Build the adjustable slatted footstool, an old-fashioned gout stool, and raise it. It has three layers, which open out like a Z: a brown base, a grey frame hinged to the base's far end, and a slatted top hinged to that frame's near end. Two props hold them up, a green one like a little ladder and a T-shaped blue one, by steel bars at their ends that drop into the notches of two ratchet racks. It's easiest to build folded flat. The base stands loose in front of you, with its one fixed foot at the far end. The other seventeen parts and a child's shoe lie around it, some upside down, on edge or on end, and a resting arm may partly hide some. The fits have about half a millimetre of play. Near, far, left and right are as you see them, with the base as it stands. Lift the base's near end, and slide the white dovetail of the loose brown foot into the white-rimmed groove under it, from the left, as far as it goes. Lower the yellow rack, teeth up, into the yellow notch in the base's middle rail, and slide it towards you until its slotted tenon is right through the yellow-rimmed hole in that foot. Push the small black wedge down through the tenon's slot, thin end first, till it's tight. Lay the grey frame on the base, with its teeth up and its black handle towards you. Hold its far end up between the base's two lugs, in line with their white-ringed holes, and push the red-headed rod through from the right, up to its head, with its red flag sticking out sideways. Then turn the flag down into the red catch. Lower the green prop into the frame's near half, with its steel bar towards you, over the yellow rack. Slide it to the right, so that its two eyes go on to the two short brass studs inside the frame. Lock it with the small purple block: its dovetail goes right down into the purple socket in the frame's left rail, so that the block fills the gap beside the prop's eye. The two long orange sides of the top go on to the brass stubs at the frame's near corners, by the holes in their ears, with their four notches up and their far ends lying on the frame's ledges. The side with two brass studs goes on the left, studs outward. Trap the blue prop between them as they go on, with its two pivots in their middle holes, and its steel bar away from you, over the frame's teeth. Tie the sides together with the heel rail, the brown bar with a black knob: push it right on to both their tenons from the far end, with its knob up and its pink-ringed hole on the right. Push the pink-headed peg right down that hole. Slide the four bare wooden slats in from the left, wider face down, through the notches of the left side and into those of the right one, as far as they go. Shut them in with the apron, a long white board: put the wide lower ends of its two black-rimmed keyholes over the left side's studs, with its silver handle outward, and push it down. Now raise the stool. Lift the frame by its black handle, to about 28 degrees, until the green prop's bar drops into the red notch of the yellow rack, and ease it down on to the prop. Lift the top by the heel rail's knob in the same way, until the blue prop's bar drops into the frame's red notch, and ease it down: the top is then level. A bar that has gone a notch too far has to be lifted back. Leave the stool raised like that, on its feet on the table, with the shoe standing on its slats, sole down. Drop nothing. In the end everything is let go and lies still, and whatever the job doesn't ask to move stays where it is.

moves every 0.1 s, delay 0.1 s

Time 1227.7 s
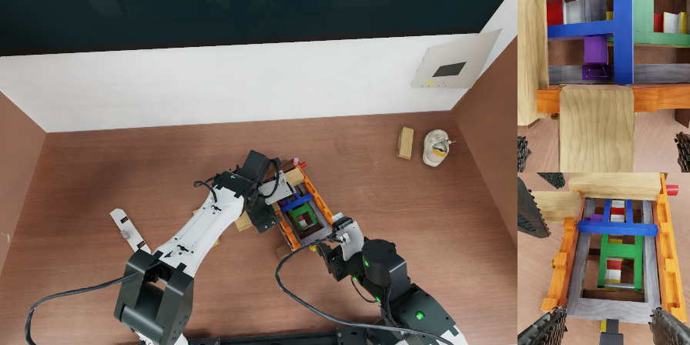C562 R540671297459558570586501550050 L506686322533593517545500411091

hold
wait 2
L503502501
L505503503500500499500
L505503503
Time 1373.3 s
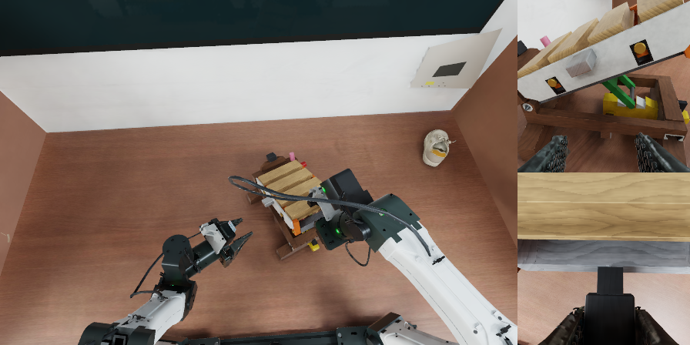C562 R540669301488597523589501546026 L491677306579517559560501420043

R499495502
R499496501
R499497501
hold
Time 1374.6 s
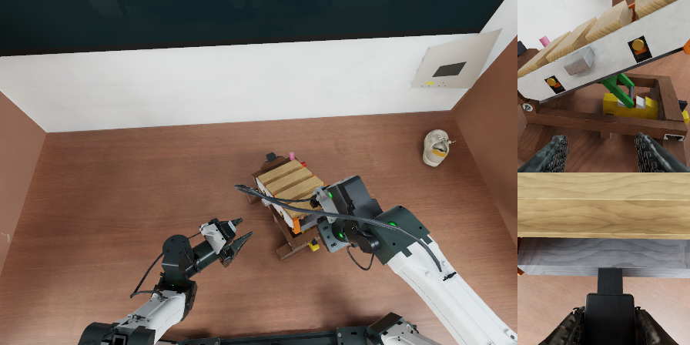C562 R540668302482593532589501546026 L491677306579517559560501420043

R504519491500500500490
R503516492
R503514493
R502513493
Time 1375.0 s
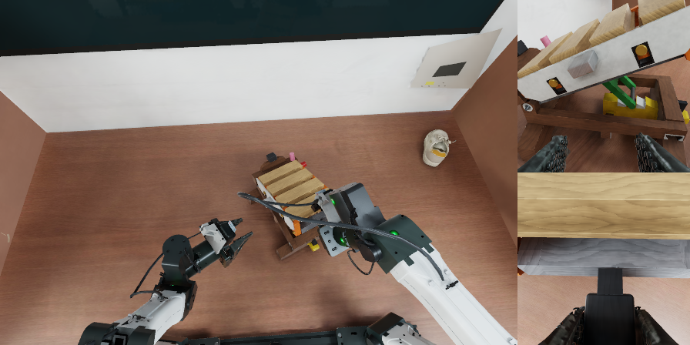C562 R540670301481592534589501546026 L491677306579517559560501420043

R502513493
R502513494
R502513494497500499490
R502511494497500499490
R502510494497500498490
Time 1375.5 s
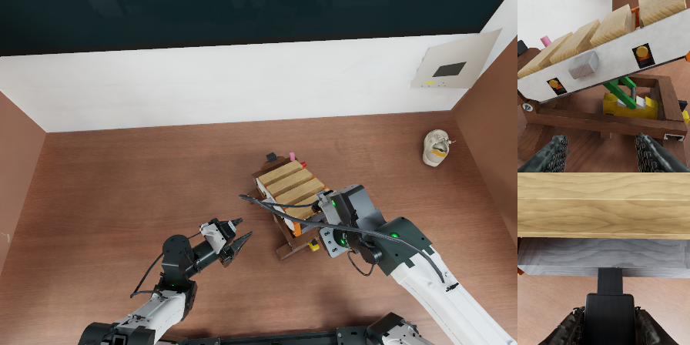C562 R540671301481592535589501546026 L491677306579517559560501420043

R502509495496500498490
R502508496497500498490
R501506497497500499490
R501505497
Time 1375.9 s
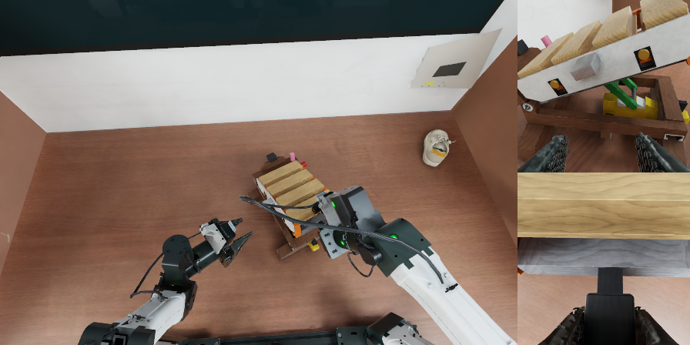C562 R541672300481592534589501546026 L491677306579517559560501420043

R501505498
R501504498
R501504498
R500503498
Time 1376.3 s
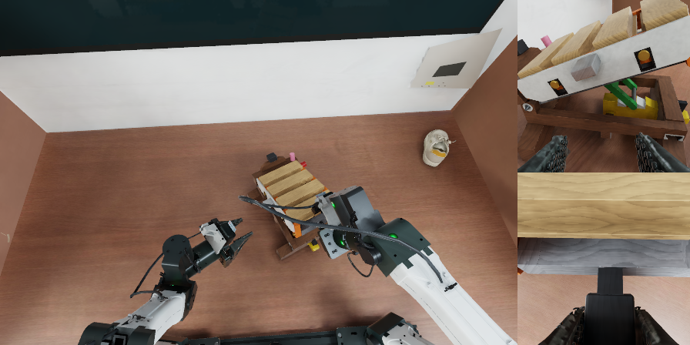C562 R541672300481592534589501546026 L491677306579517559560501420043

R500502499
R500502499
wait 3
R500500500499500499527
R500499501498500499527
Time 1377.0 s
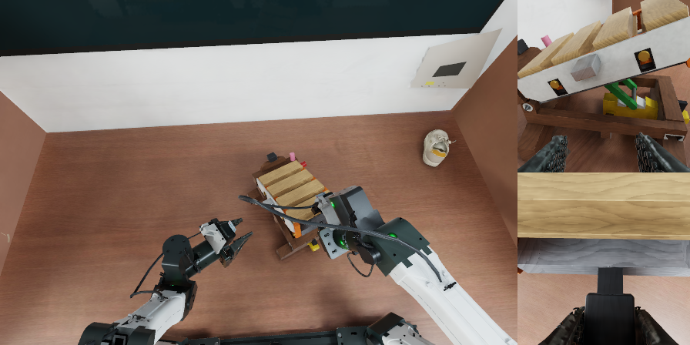C562 R541673300482593533589501546030 L491677306579517559560501420043

R499497502499500499522
R497491506503500501500
R496488507505500502500
R497487507505500502500
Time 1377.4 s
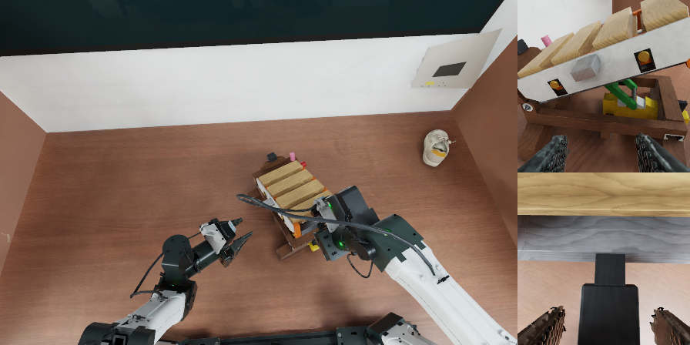C562 R542675298485595527589501546052 L491677306579517559560501420043

R497487507505500502500
R497488507505500502500
R497488507505500502500
R497489506505500502500
R498492505504500502500
R499494503503500501500
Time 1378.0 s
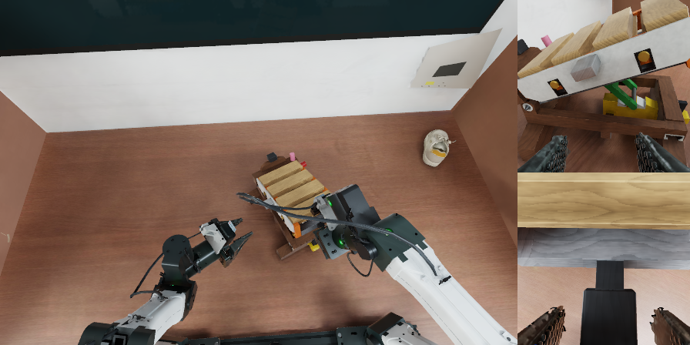C562 R541673299483594530589501546052 L491677306579517559560501420043

R500496502
R500498501
hold
hold
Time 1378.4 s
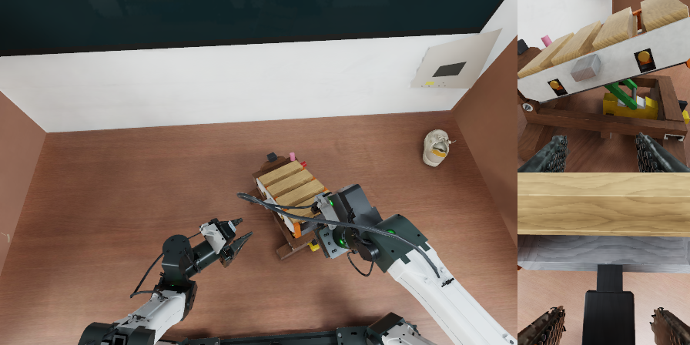C562 R541672300483593531589501546052 L491677306579517559560501420043

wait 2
R502488498504500502500
R503475496509500504500
R500463500510500505500
R497460506509500504500
R488464524504500502500
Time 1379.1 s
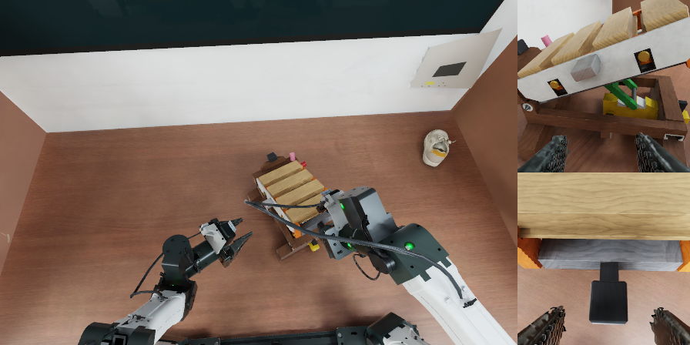C562 R540660301477588542589501546052 L491677306579517559560501420043

R482468537
R479481542
R480492538497500498500
R482496534497499498500
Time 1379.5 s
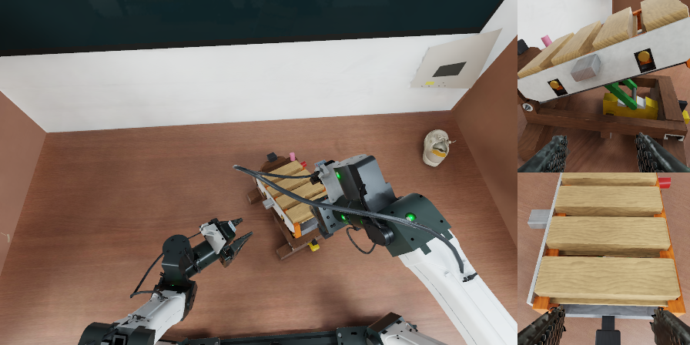C562 R533649314475586545589501546052 L491677306579517559560501420043

R489499523497500498500
R488503525497500498500
R486506529497500498500
R482507536497500498500
